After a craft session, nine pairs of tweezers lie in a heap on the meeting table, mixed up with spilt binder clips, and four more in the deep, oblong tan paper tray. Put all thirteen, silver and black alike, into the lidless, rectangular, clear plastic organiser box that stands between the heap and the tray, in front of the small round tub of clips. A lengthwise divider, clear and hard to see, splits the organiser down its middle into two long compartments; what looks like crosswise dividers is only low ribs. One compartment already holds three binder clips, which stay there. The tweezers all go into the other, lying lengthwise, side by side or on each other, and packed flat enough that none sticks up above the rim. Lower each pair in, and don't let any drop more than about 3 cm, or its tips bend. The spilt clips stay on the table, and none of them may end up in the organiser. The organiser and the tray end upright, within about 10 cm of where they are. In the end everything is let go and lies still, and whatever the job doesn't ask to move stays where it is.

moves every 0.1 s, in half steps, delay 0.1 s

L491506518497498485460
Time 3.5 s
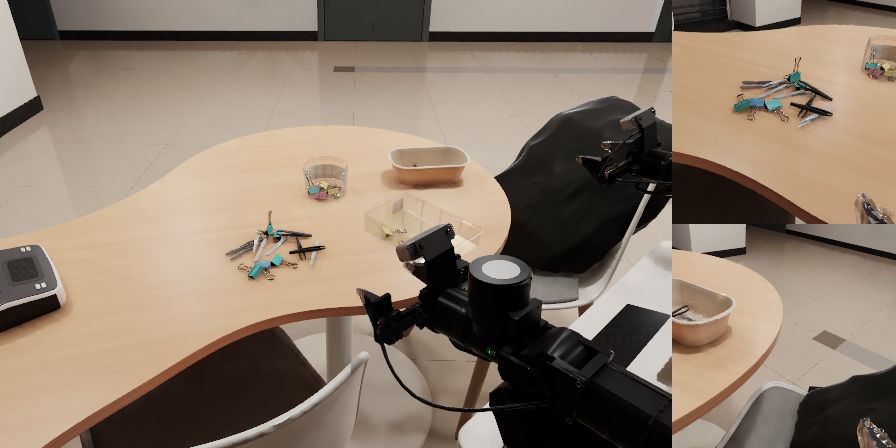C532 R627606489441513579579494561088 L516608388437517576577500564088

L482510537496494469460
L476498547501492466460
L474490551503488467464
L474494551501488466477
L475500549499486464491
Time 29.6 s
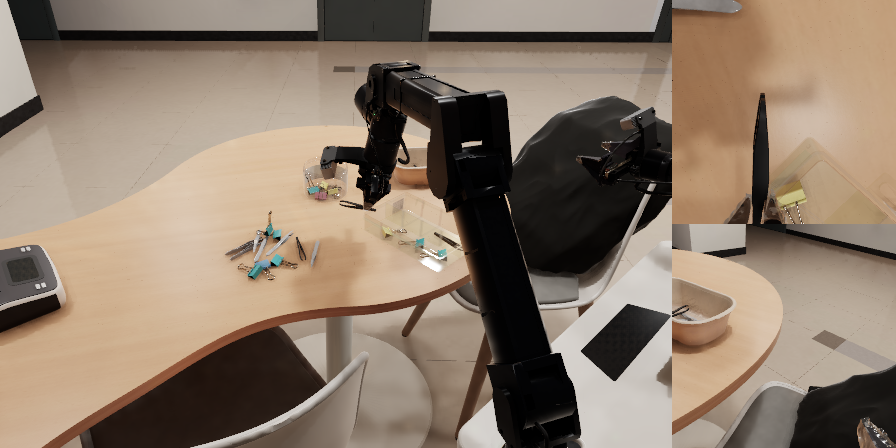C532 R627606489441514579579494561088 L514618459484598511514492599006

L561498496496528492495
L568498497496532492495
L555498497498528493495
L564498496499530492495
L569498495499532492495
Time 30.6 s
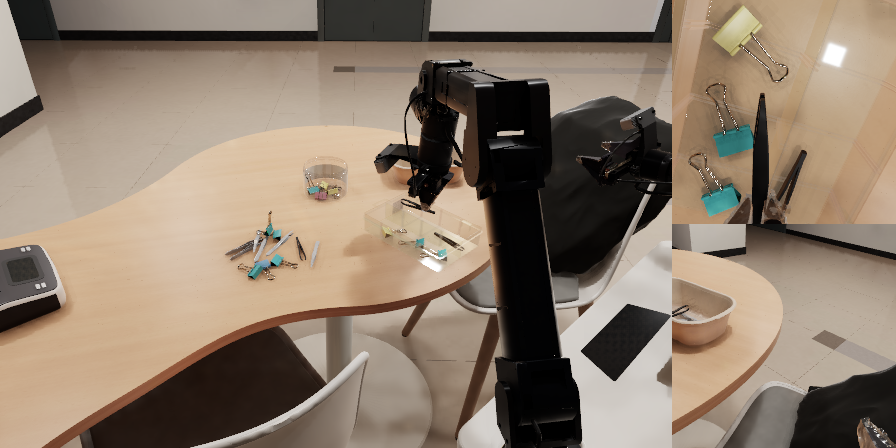C532 R627606489441514579579494561088 L542618457499600509554493584006

L570500493502534491495
L555498497502526494495
L553520500503524492495
L543538500500522493495
L533536503502518494495
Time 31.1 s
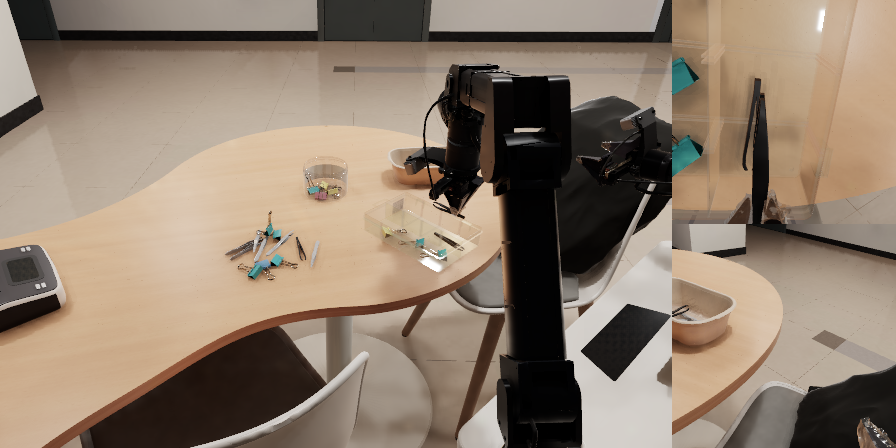C532 R627606489441514579579494561088 L555621455506599508571490570006

L522534504504510495495
L512538504
L506532505
L505524506
L505520504
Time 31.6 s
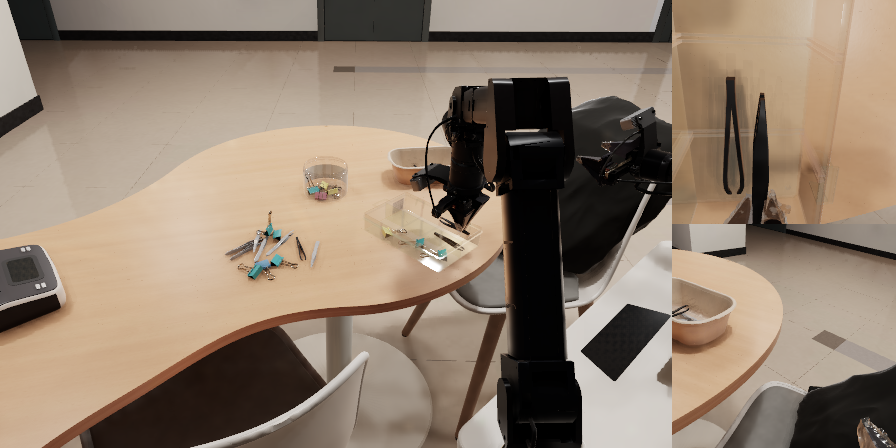C532 R627606489441514579579494561088 L557628455508599509573488567006

L505520504
L503520502
L503520502
L504522501
L504522501
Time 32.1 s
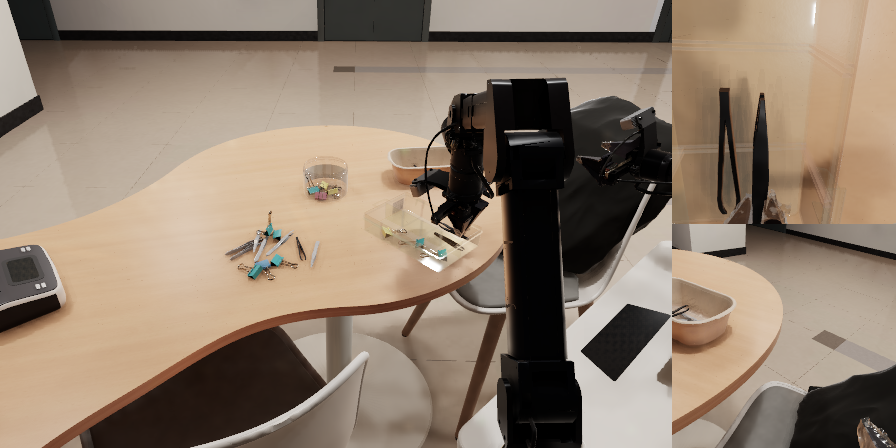C532 R627606489441514579579494561088 L557631455508599510573487567006

L504516501
L504510501
L504508501
L504506501
L504506501
L504506501
L504508501
L504506501
L504506501
L504506501
L504506501
L504506501
L504506501
L502504501
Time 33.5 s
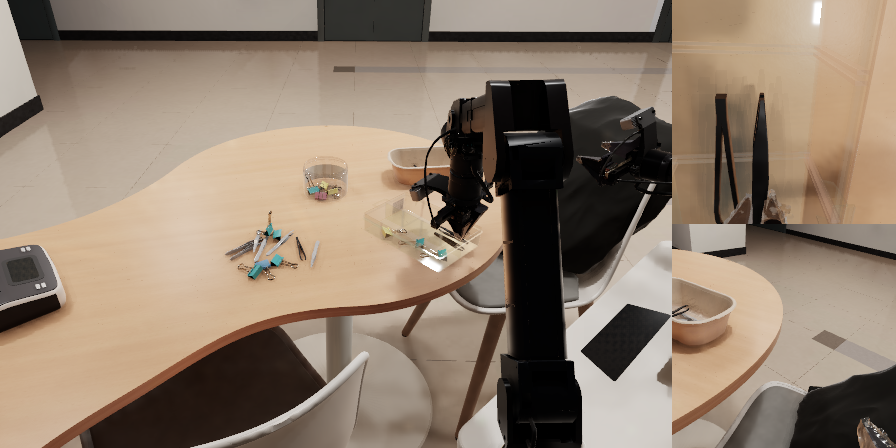C532 R627606489441514579579494561088 L557633455508599510573487567006

hold
hold
hold
L502500501500500500514
L502500501500500500509
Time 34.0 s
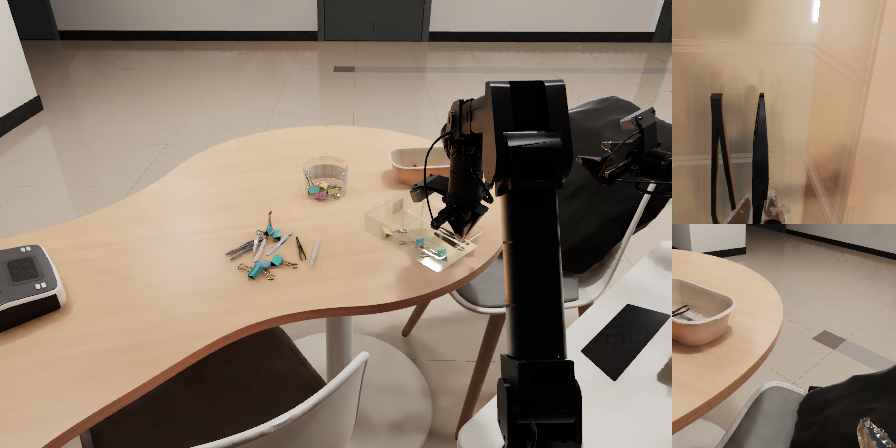C532 R627606489441514579579494561088 L558634455509599510574487566008

L500468500500500500505
L500436497
L472422491498514503508
L442420484498526506508
L422450481497530508505
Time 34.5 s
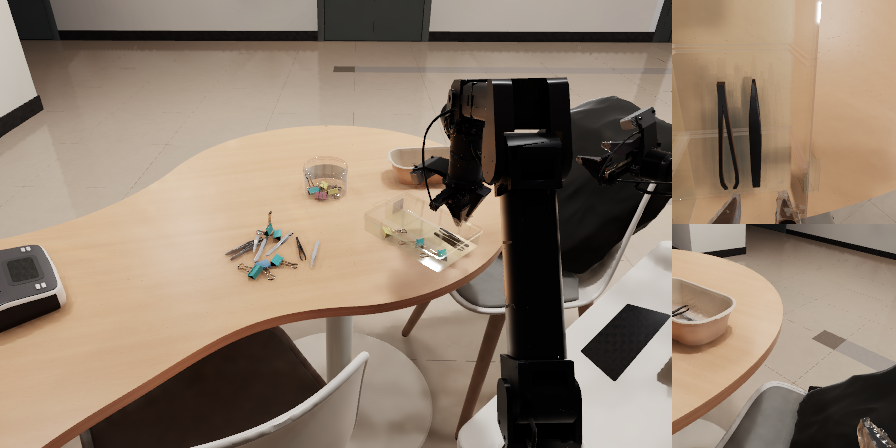C532 R627606489441514579579494561088 L555623456509599510577487562019

L419480478497528508500
L423498482497528508500
L454500488499520504500
L453498489499520504500
L443500489498524506500
